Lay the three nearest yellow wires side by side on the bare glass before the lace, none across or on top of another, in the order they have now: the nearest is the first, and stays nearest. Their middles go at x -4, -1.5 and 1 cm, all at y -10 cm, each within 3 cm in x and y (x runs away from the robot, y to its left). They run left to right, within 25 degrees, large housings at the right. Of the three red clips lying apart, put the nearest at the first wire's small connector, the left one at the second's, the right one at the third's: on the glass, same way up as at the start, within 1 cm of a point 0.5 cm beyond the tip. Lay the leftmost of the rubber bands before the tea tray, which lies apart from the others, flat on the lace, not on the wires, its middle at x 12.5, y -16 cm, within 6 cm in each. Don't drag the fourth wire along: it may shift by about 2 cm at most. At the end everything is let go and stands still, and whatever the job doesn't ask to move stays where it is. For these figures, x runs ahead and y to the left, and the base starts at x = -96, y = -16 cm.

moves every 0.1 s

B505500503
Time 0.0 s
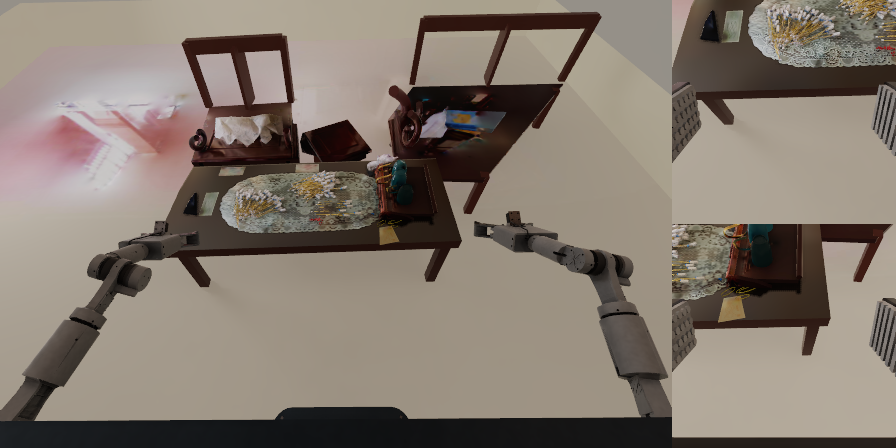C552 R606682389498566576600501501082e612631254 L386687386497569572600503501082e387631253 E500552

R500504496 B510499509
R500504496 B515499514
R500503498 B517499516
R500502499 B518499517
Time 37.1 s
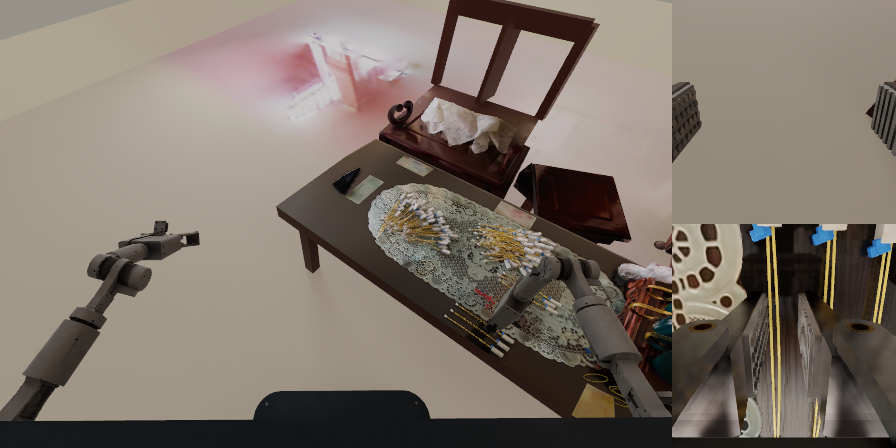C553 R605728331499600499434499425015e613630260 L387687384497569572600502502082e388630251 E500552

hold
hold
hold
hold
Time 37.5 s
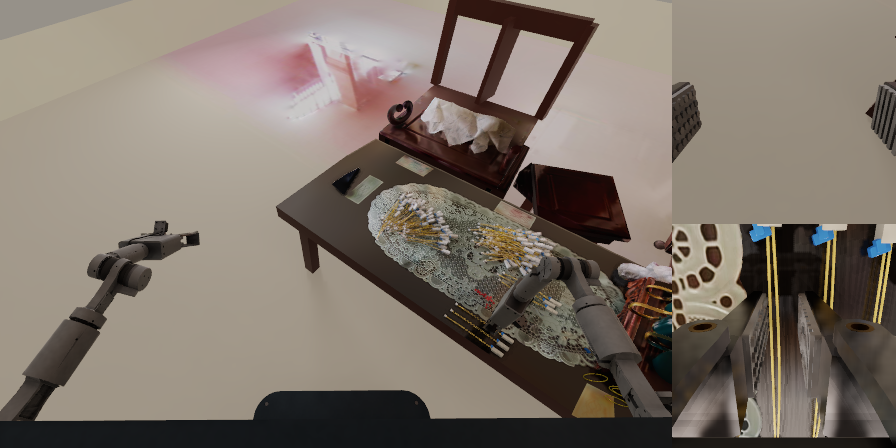C553 R605728331499600499434499425015e613630260 L386687384497569572600502502082e388630250 E500552

hold
hold
R500498501
R500496501501498500500
R501491503501489500500
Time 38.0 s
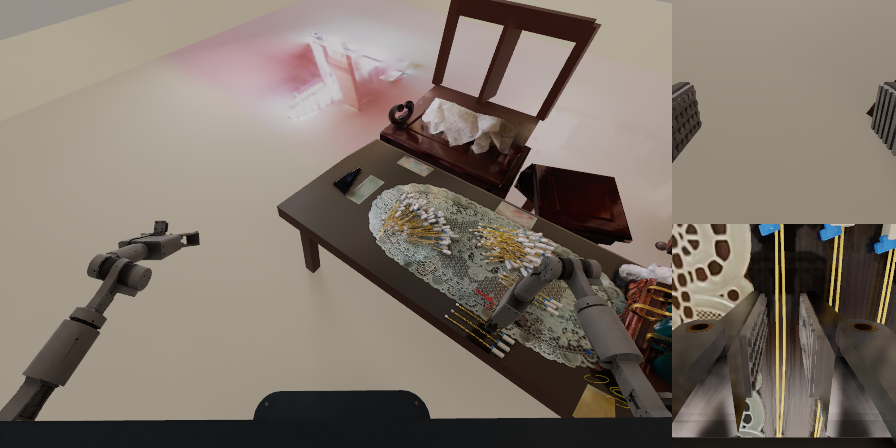C553 R606727332499600501437500422017e614630260 L387687384497569572600502502082e388630251 E500552

R501486504500481500500
R502486508500470500500
R502488512500461501500
R503493516500455501500
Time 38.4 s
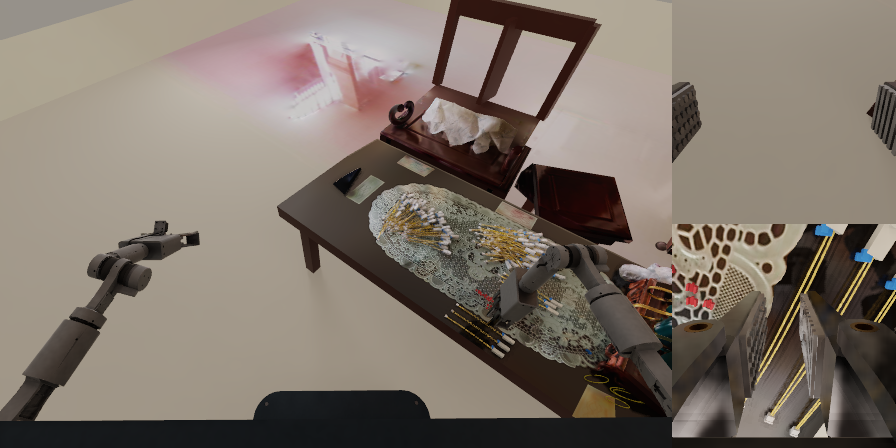C553 R606722335498600500483499401017e624626265 L387687384497569572600502502082e388630251 E500552

R504497519500451501500
R504499519500451501500
R504499519500451501500e515486529
R504501515500457500500e509488524
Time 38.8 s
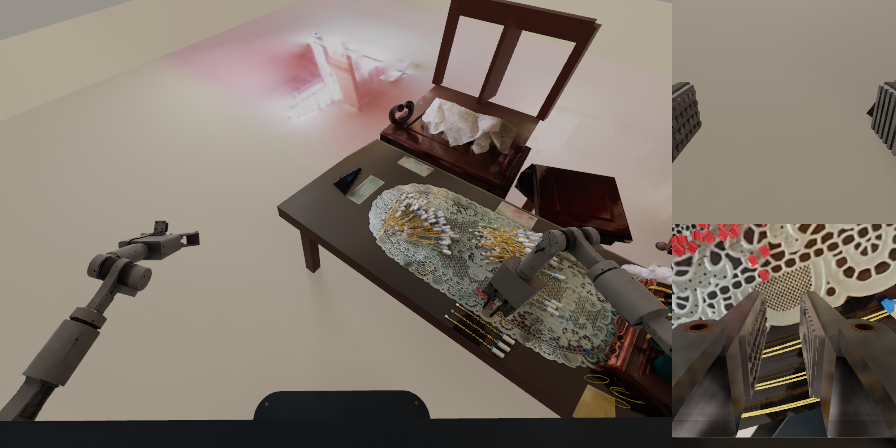C553 R607721342497600498555500416017e633620277 L387687384497569572600502502082e388630251 E500552

R502502513501463501500
R501506508500473501500
R502508504500483500500
R500509501500492500500
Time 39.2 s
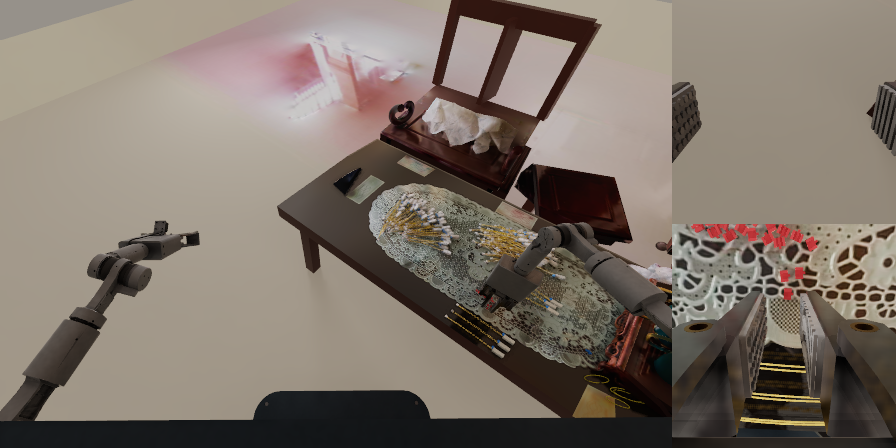C553 R608724345497600497581501441017e634617282 L387687384497569572600502502082e388630251 E500552

R499509500
R499506500
R499504500
R500502501
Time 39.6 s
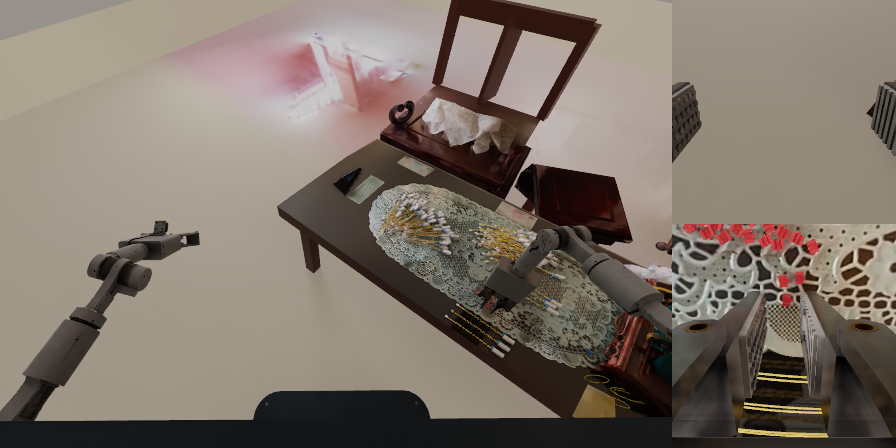C553 R608726345497600497581501441017e634617283 L387687384497569572600502502082e388630251 E500552

hold
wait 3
R500502498
R501504497
R501505497
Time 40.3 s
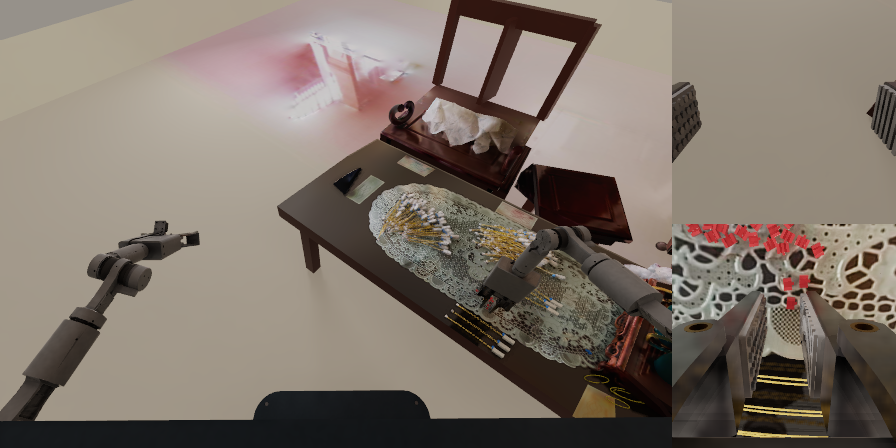C553 R608726345497600498581501441017e633618283 L387687384497569572600502502082e388630251 E500552

R500506498
R500505498
R500503499
R500502500500499500488
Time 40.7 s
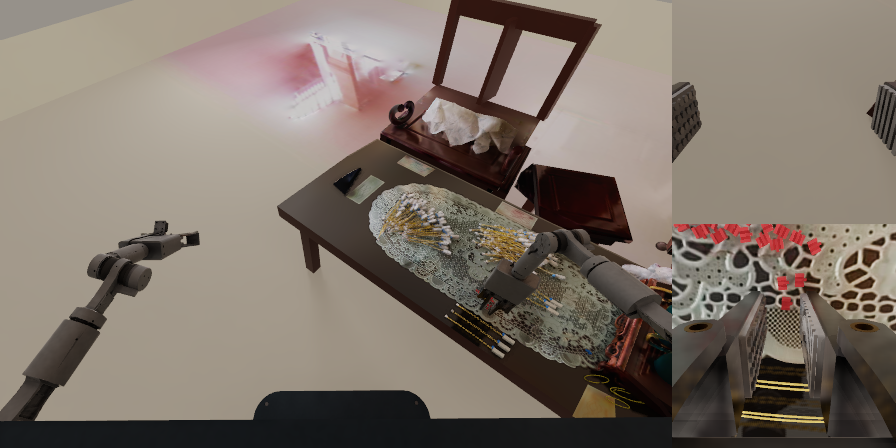C553 R608728345497600498581501441016e633618283 L387687384497569572600502502082e388630251 E500552

R500501500500499500488
R500500500500499500493
hold
hold
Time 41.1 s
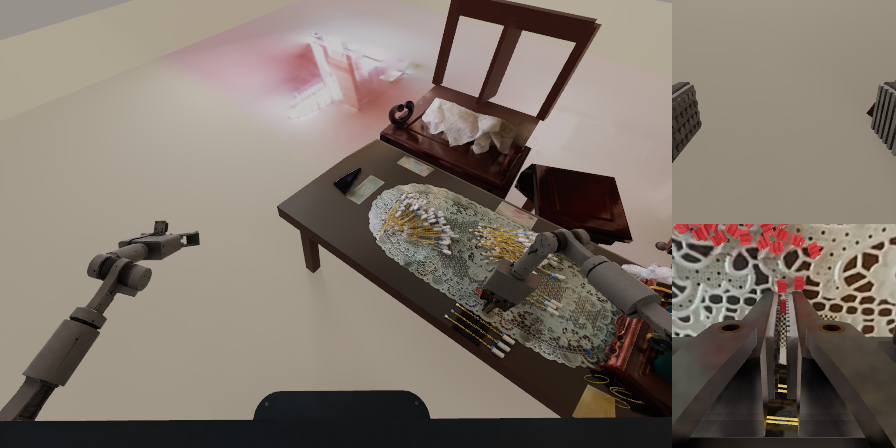C553 R608728345497600498582501442003e633618283 L387687384497569572600502502082e388630251 E500552

hold
R500499500
R500498500
R498495501
R498493501
R494495500
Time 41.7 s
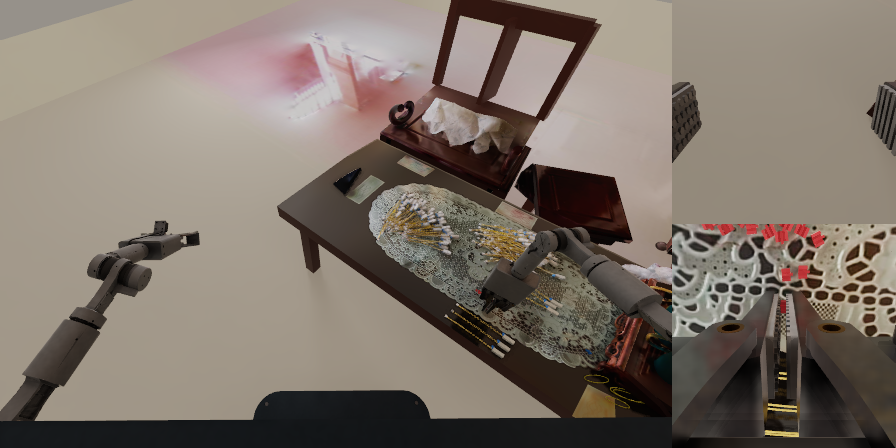C553 R607726344497600498582501442003e633618282 L387687384497569572600502502082e388630251 E500552

R493496499
R495498500
hold
hold
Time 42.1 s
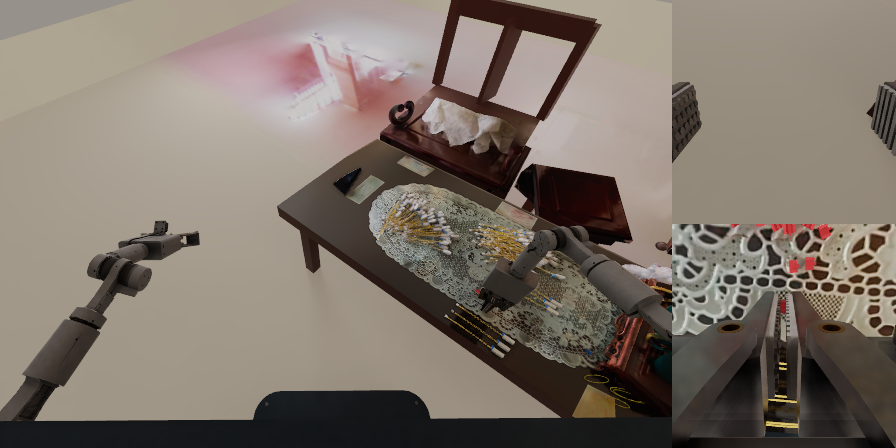C553 R606725344497600498582501442003e633618282 L387687384497569572600502502082e388630251 E500552

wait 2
R498500501500506500500
R496499500500513500500
R487499499500523500500
R480499499500532500500
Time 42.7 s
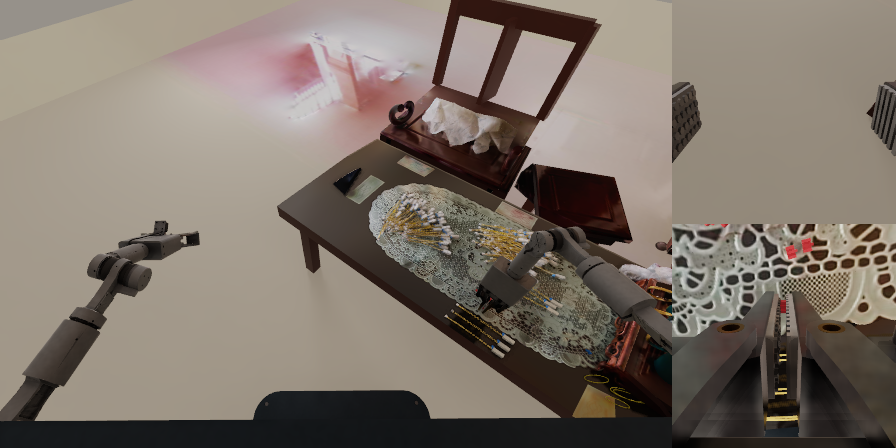C553 R603725344497600498563500422003e629620280 L387687384497569572600502502082e388630251 E500552

R469498499500540501500
R463498499500545501500
R457500498500546501500
R456500498500548500500
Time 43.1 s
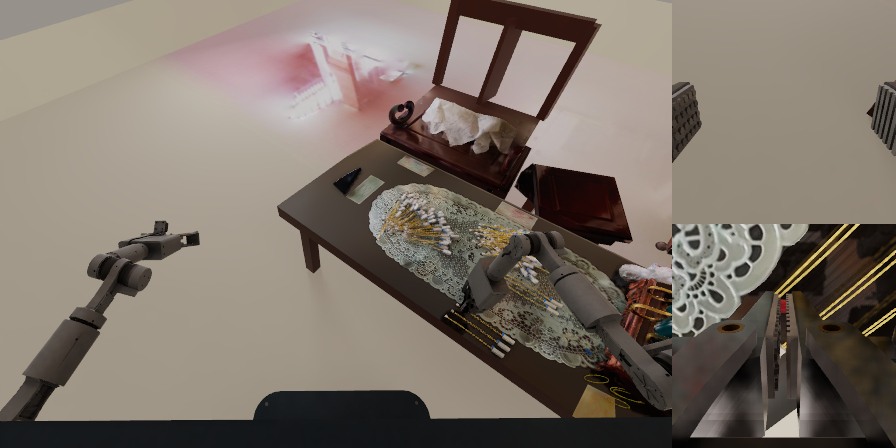C553 R588724343497600501498501400003e614626275 L387687384497569572600502502082e388630251 E500552

R459500498500545501500e447511486
R463501498500541501500e452507488
R474504498500533501500
R482506499500527501500
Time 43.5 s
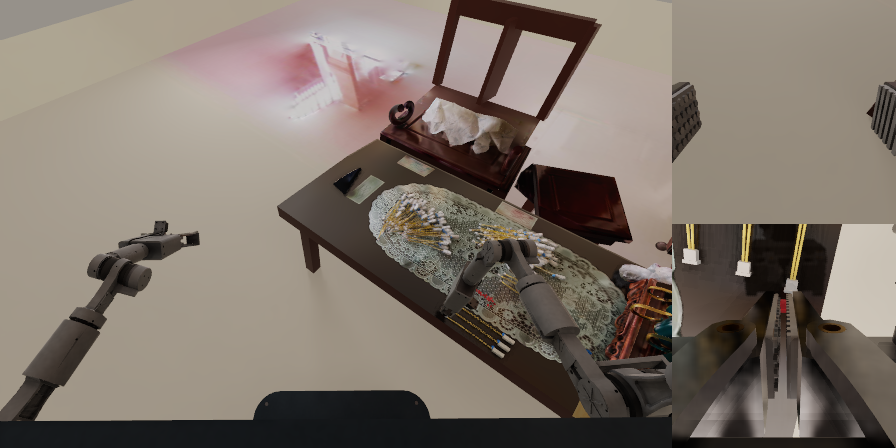C553 R575725342497600503443500418003e596629270 L387687384497569572600502502082e388630251 E500552

R490508499500516501500
R496508500500506500500e509500504
R499505500e517499506
R503504499
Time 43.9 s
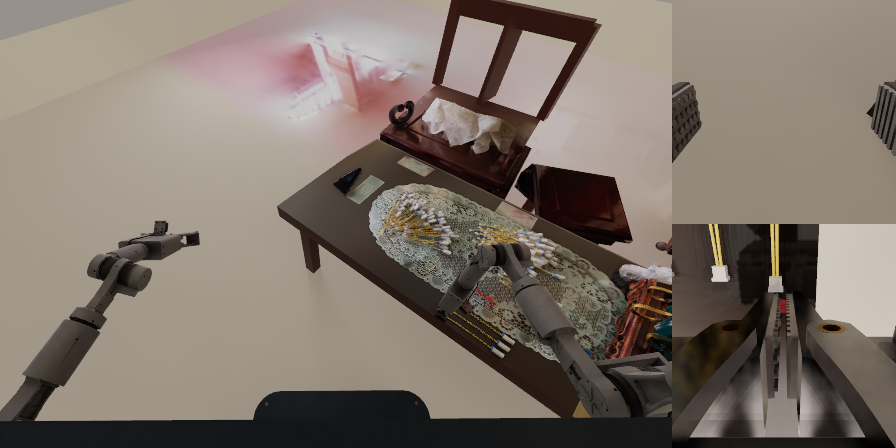C553 R574728341497600503434500425003e597629271 L387687384497569572600502502082e388630251 E500552

R501502500500499500510
R500501501500499500510
R500501501500500500509e510499503
R500501501501500500505e510500503
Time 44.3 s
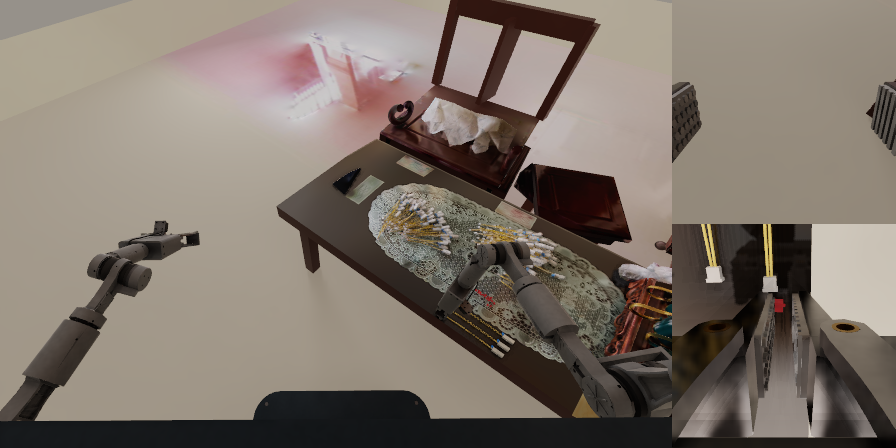C553 R573728341496600502433499425009e599629271 L387687384497569572600502502082e388630251 E500552

R502501502
hold
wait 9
R500498502
R500495502
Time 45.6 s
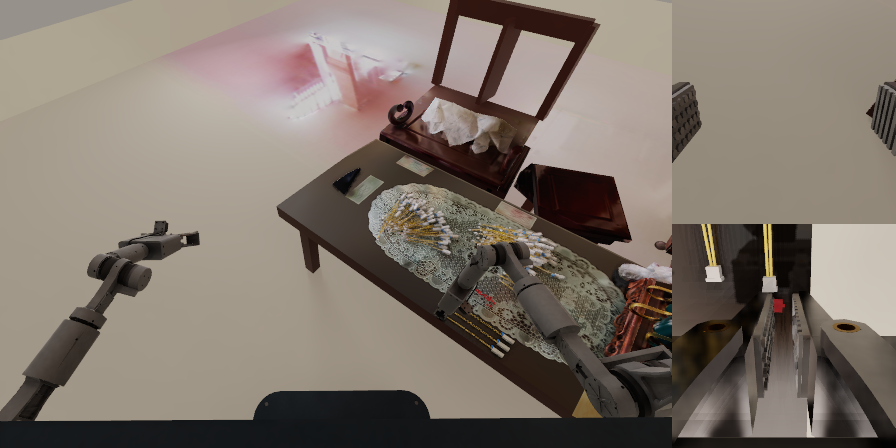C553 R573728341496600503434500425010e601629272 L386687384497569572600502502082e388630251 E500552

R506487503500493500500
R512481503500488500500e526497506
R528482507501483500507e538495508
R541485508500478500507
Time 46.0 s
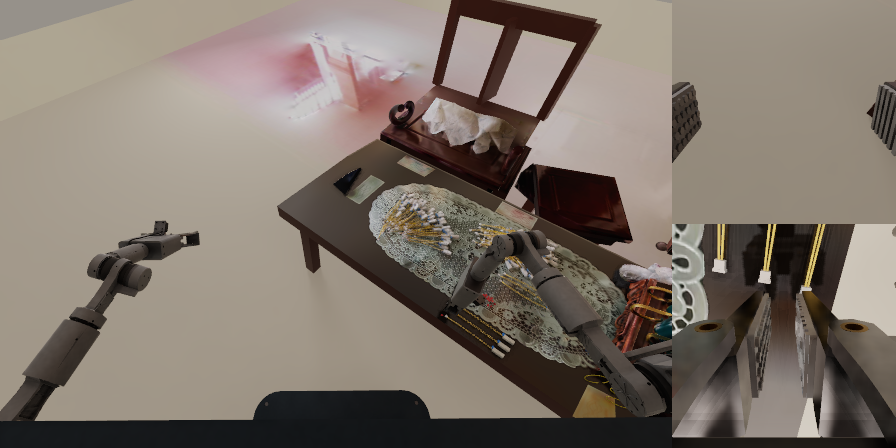C553 R581721343495600503452500412015e611627274 L387687384497569572600502502082e388630251 E500552

R552492509500476499506
R556498510500474499500
R551503508500477499500
R542505508501480499500
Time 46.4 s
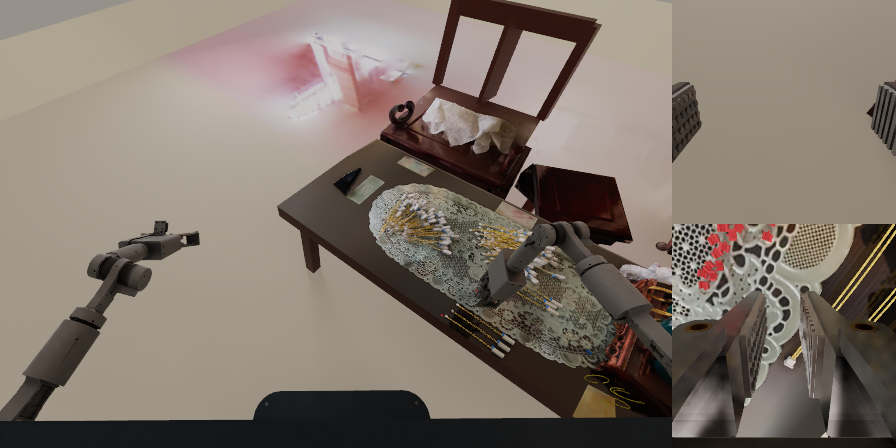C553 R603720348495600502487501401017e627622278 L387687384497569572600502502082e388630251 E500552

R526509504500485499500
R513512502500490500500e501498505
R504512500499495500500
R500511501
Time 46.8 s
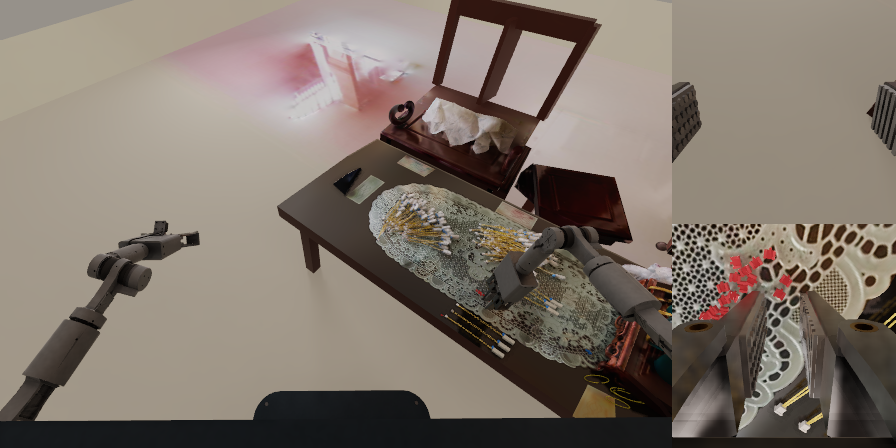C553 R608725348496600500499500400017e630621279 L387687384497569572600502502082e388630251 E500552

R499507501
R500504500
hold
hold
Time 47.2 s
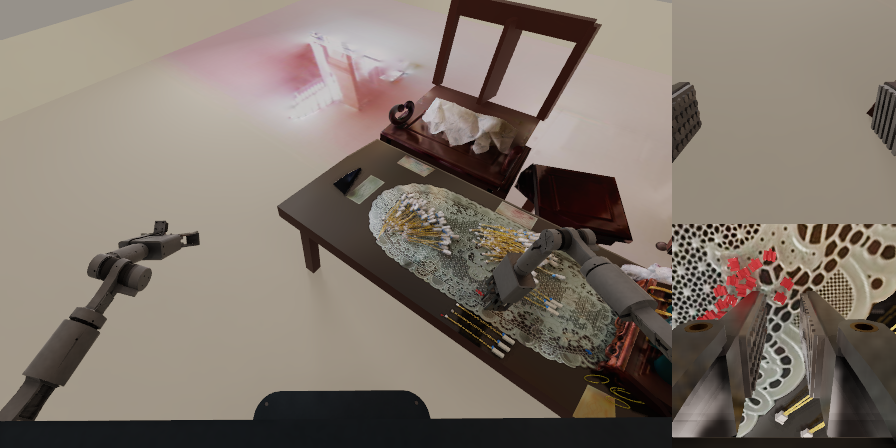C553 R609726348496600500499500400017e629621280 L387687384497569572600502502082e388630251 E500552

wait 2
R499501500
R498502500
R498503500
R499504500
R500503500
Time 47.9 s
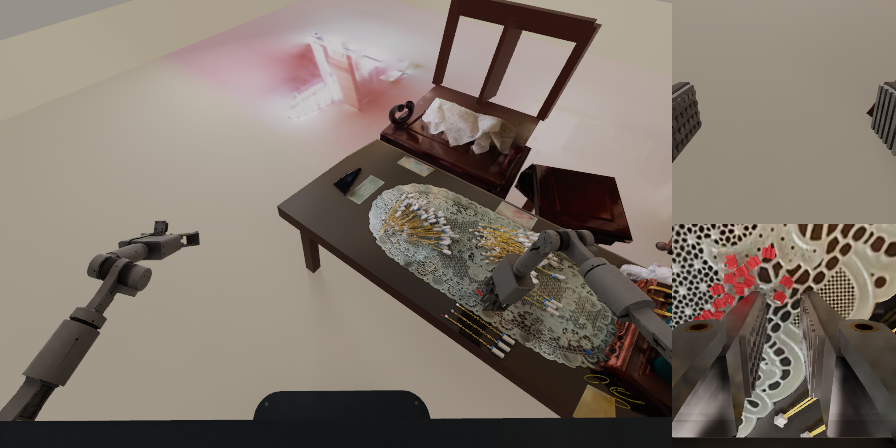C553 R608727348496600500499500400017e628621280 L387687384497569572600502502082e388630251 E500552

R500502500
hold
hold
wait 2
R499502500
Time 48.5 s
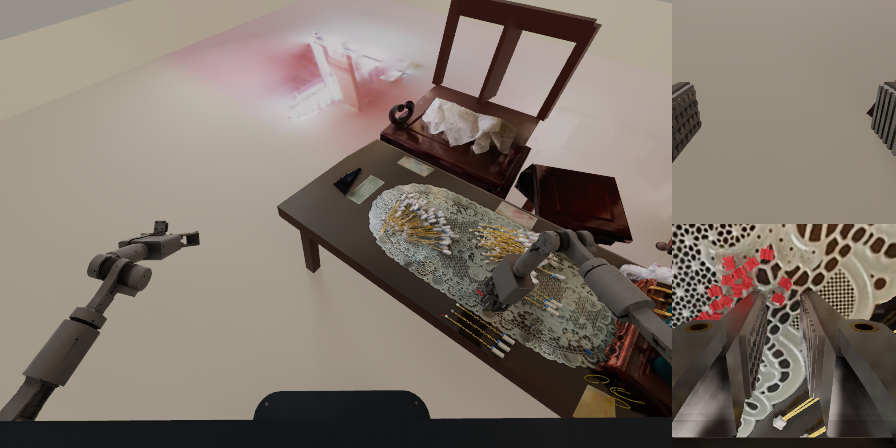C553 R608728347496600500499500400017e628621280 L387687384497569572600502502082e388630251 E500552

R499503500
R500502501
hold
R499501501501500501488
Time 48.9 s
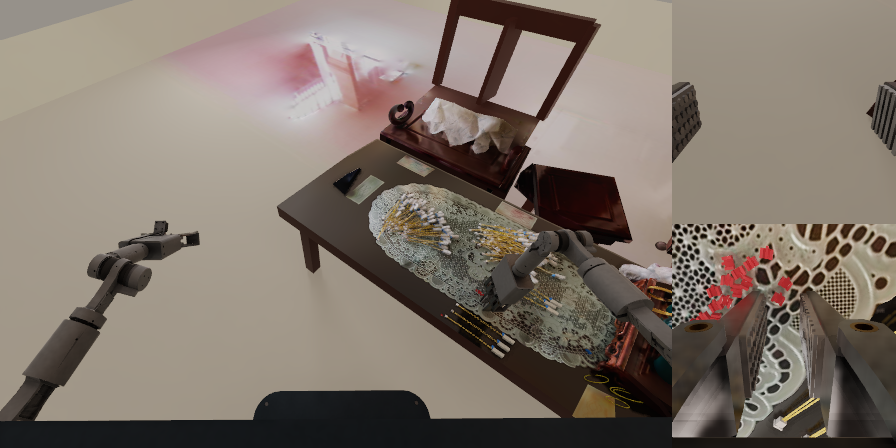C553 R608728348496600500499500400015e628621280 L387687384497569572600502502082e388630251 E500552

R499501500501500501488
R500501500500500500494
hold
hold
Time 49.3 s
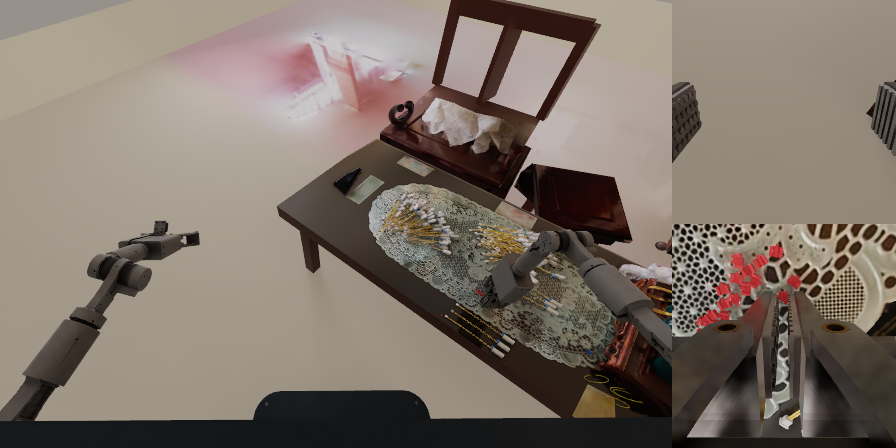C553 R608728349495600501499501400005e628621280 L387687384497569572600502502082e388630251 E500552

hold
R499499500
R500497500
R499495500
R498493501
R495495501
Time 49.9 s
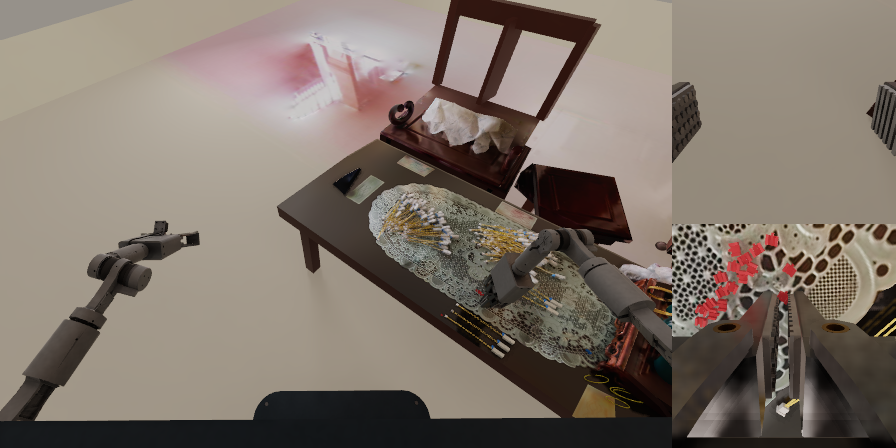C553 R607726348495600501499501400005e628621280 L387687384497569572600502502082e388630251 E500552

R493496500
R495498500
R498500501
hold
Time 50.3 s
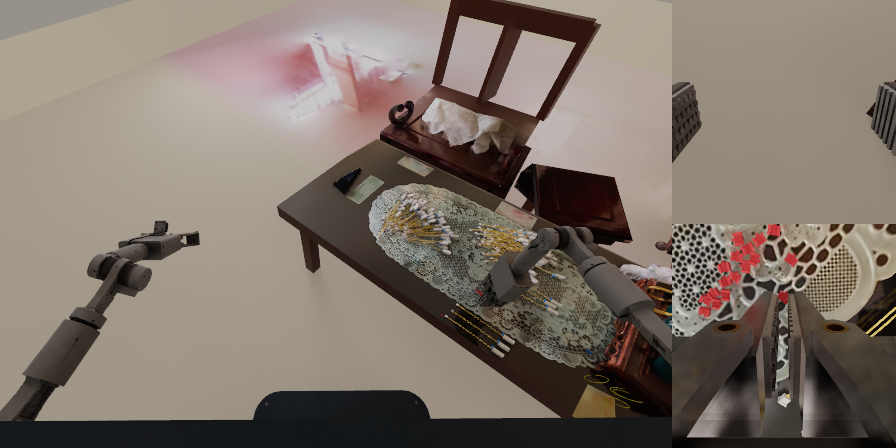C553 R606725348495600501499501400005e628621280 L387687384497569572600502502082e388630251 E500552

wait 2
R495499500500505500500
R491499500500510500500
R476499500500518500500
R464498500500525500500
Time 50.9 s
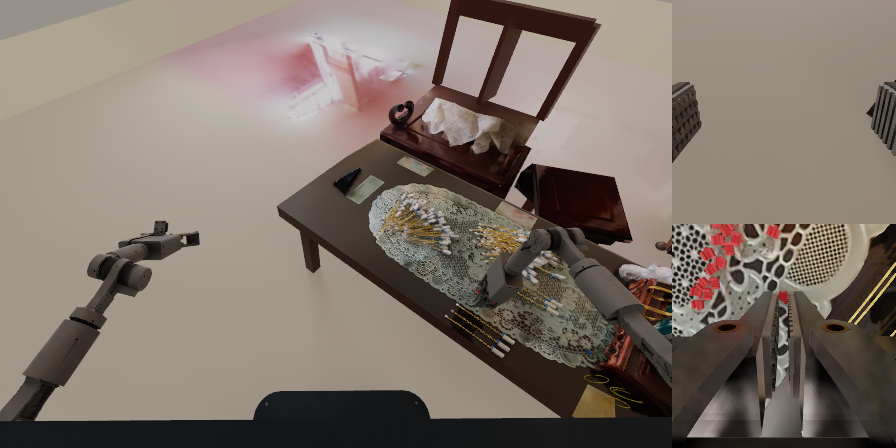C553 R600725347496600502477501403005e622623278 L387687384497569572600502502082e388630251 E500552

R452498500500527501500
R449499500500529501500
R457503500501525501500
R467506499500521500500e465505496
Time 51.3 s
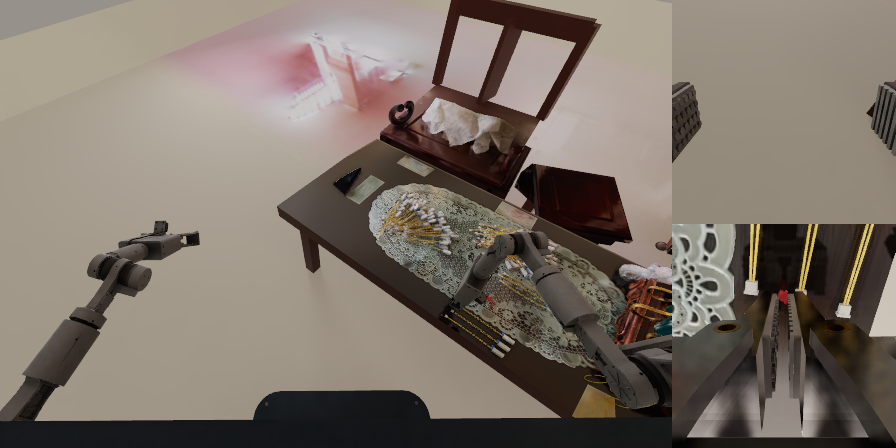C553 R582726346497600503440501420005e607627276 L387687384497569572600502502082e388630251 E500552

R482507499500512500500
R492507501500504501500
R499506500
R500504500
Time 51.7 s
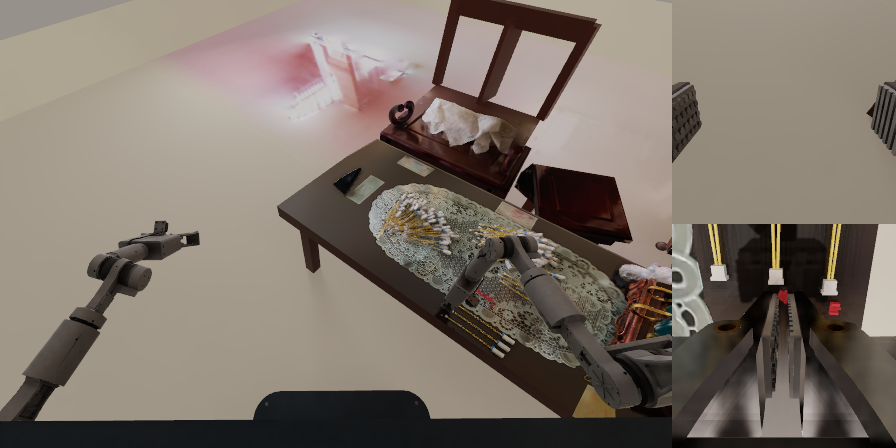C553 R578728346496600503434500424005e602628276 L387687384497569572600502502082e388630251 E500552

R499502501500500500509
R500501500500500500509e508499503
R500501500500500500507e508499503
R502501501
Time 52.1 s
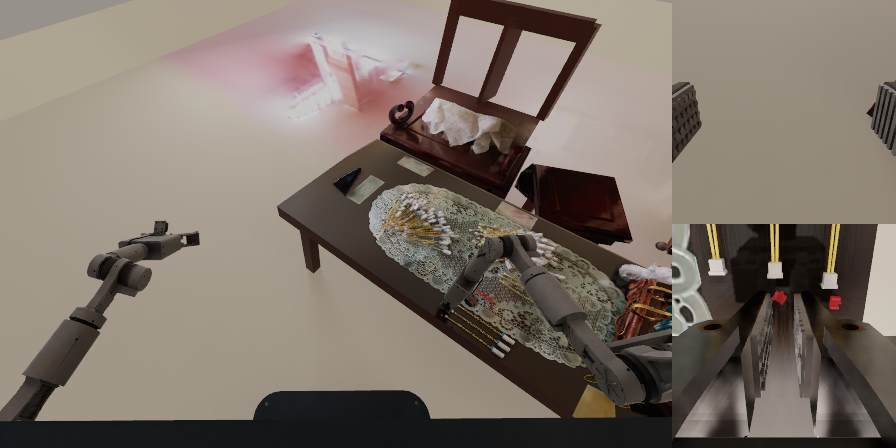C553 R578728347496600503434500425011e604627277 L387687384497569572600502502082e388630251 E500552

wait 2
R499497501
R500495501
R504488501500490500500
R507482500500481500500
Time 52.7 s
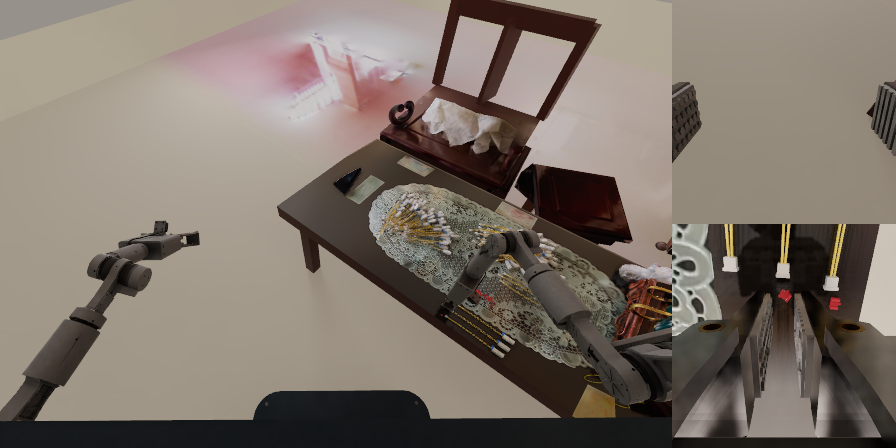C553 R579724347496600503442500418011e608626277 L387687384497569572600502502082e388630251 E500552

R519483501501471499507
R527486500501463499507
R538492500500458499506
R544497500500454499500
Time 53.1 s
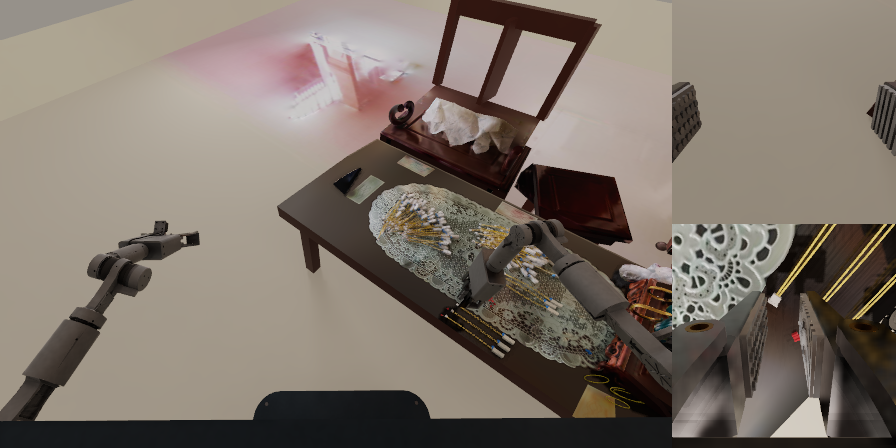C553 R591719347495600501498501400017e623622280 L387687384497569572600502502082e388630251 E500552

R547500499500453499500
R545500499500453499500
R537503499500459499500
R529505500500464499500e517490505
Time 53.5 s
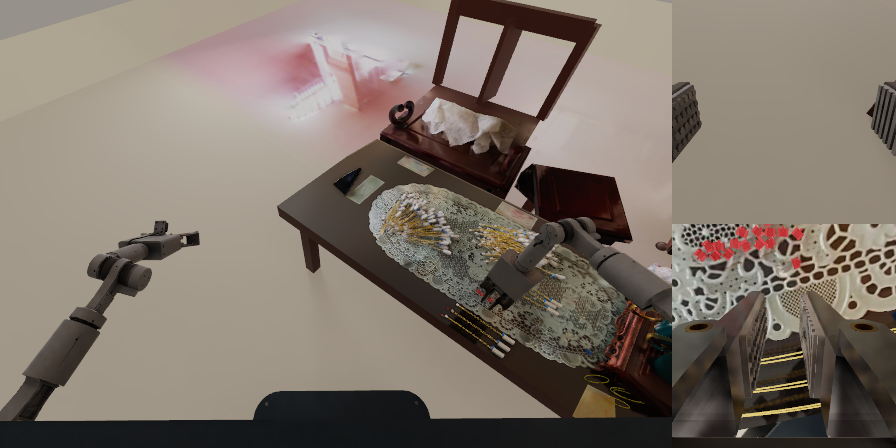C553 R608720346497600498561500421017e638615284 L387687384497569572600502502082e388630251 E500552

R517509500500475500500e505496504
R507512500500485500500
R503511500500492500500
R500510501
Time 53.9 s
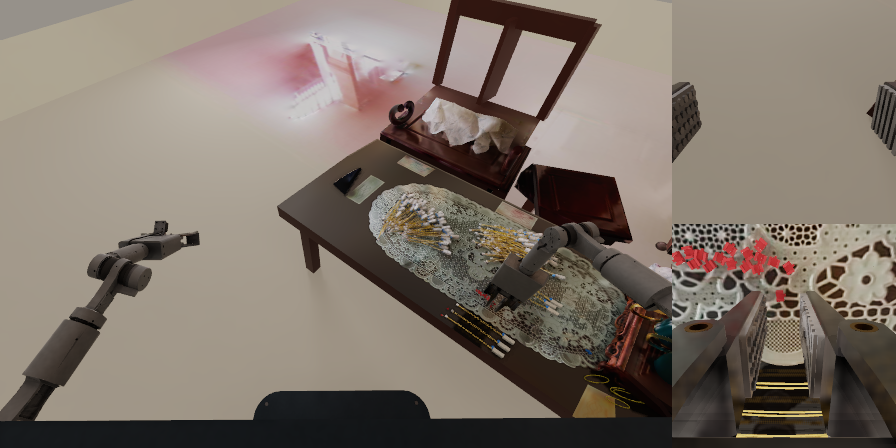C553 R612725346497600498576501435017e639614285 L387687384497569572600502502082e388630251 E500552

R499507500
R499503500
hold
hold
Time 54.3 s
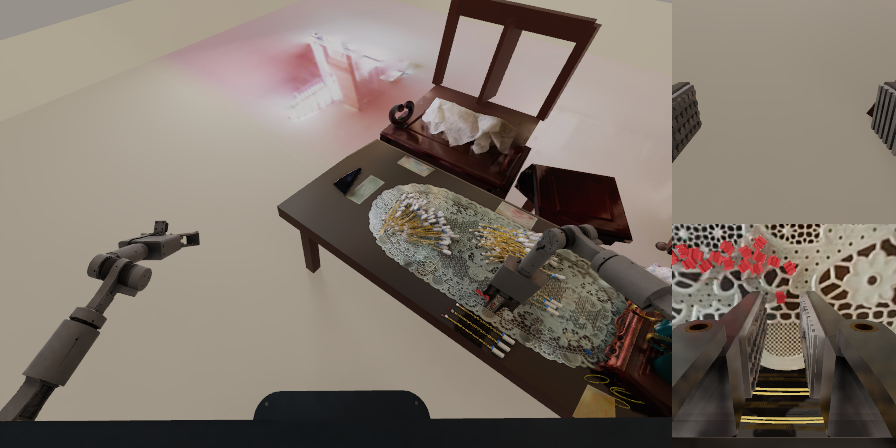C553 R611726346497600498576501435017e638614285 L387687384497569572600502502082e388630251 E500552

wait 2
R499502501
R499504501
R499505500
R499505500
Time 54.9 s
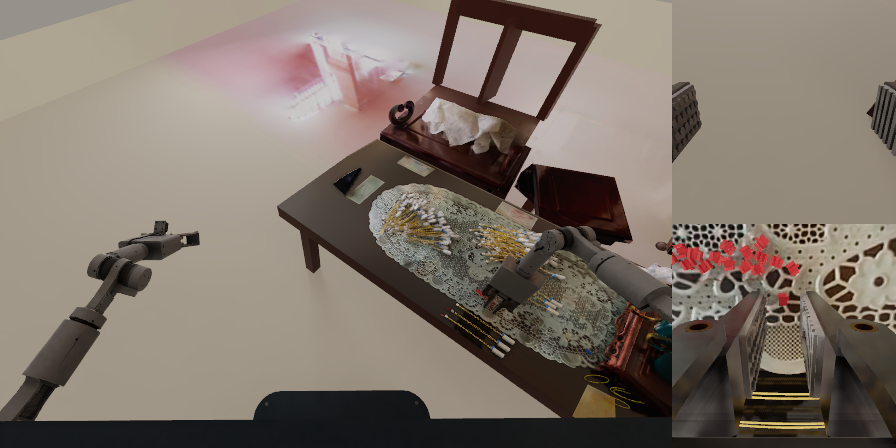C553 R611727346497600498576501435017e637614285 L387687384497569572600502502082e388630251 E500552

R499504500
R499502500
R500501501500500500488
R500501501500500500488
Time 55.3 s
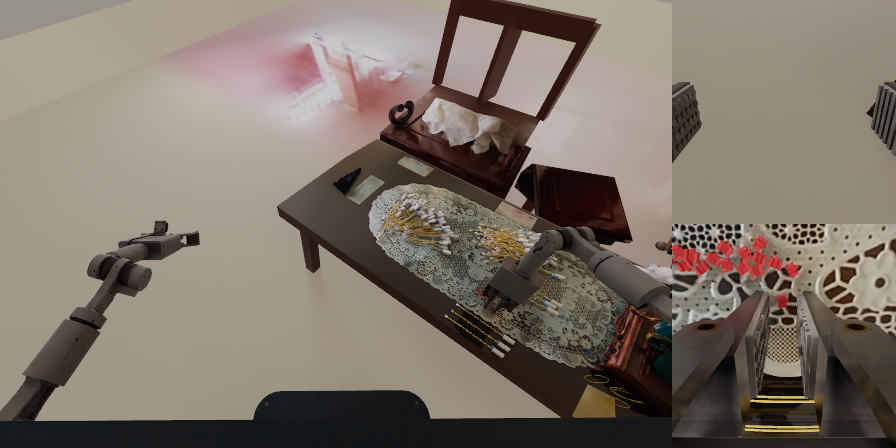C553 R611728346497600498576501435008e637615286 L387687384497569572600502502082e388630251 E500552

R499501500500500500493
hold
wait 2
R500499500
R500498500
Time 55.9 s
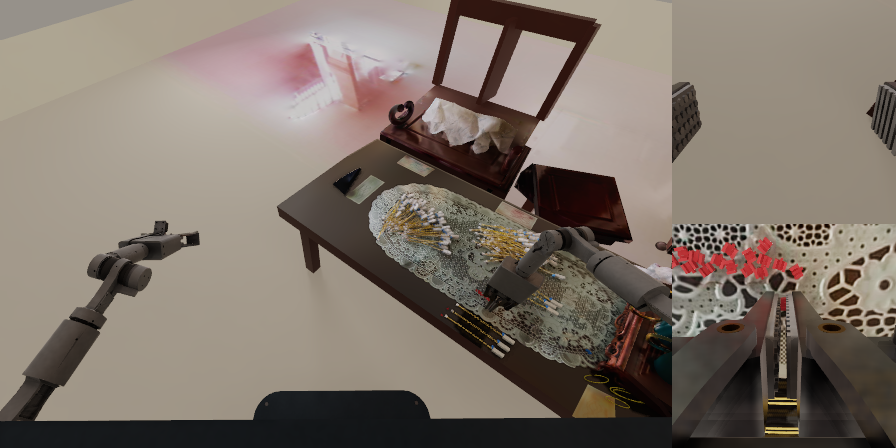C553 R611728346497600498576501435003e637615286 L387687384497569572600502502082e388630251 E500552

R499496501
R497493501
R494494501
R493496502
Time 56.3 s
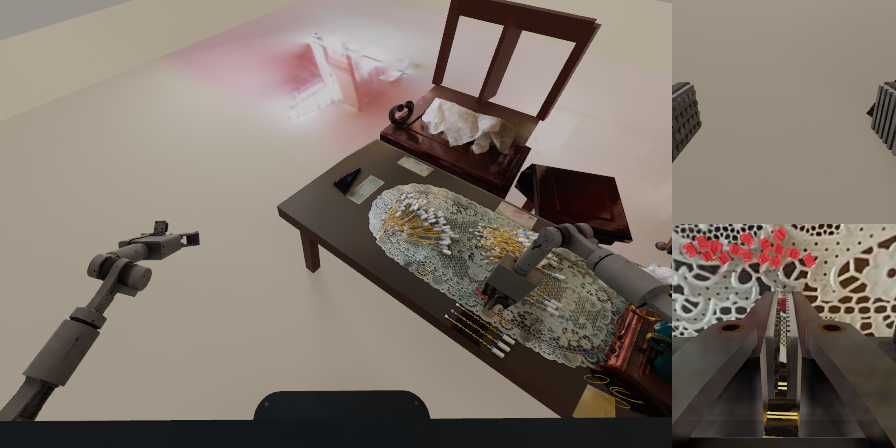C553 R609725346497600498576501435003e637614286 L387687384497569572600502502082e388630251 E500552

R495498501
R498500501
hold
hold
R499499501500506500500
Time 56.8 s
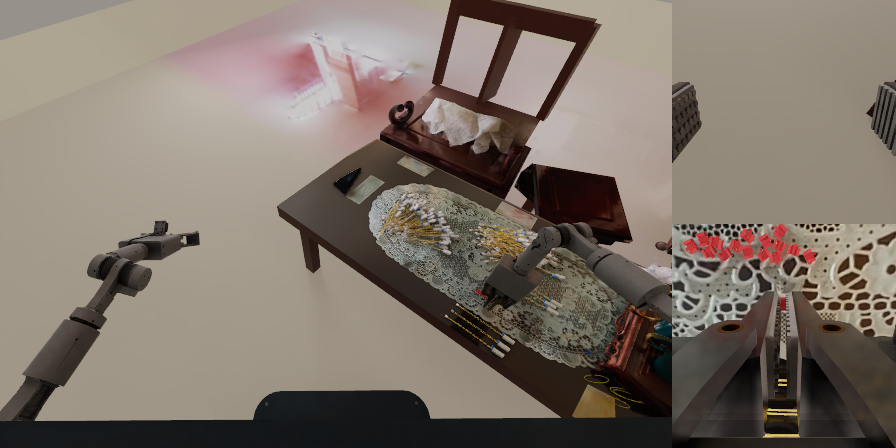C553 R609725346497600498575501433003e637615286 L387687384497569572600502502082e388630251 E500552

R497499501500512500500
R490499502500522500500
R485498504500530500500
R477499505500537500500
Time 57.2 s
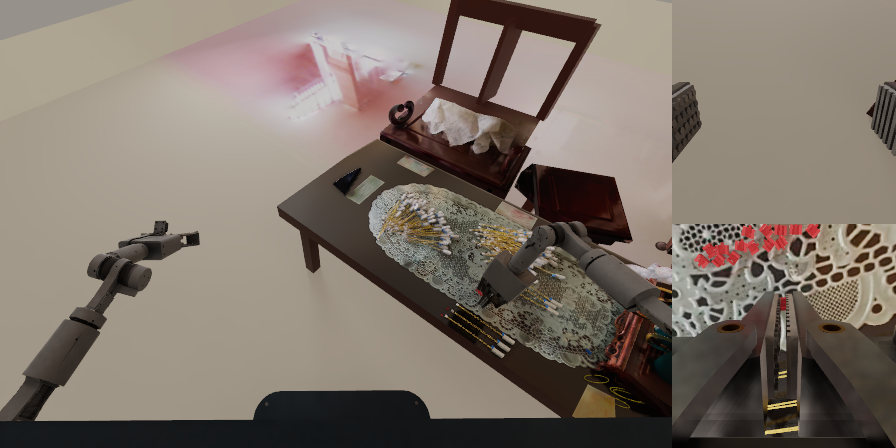C553 R604724348497600499544501410003e632617284 L387687384497569572600502502082e388630251 E500552

R471499506500543500500
R467499507500544501500
R466500507500545501500
R469501506501543501500e455515491
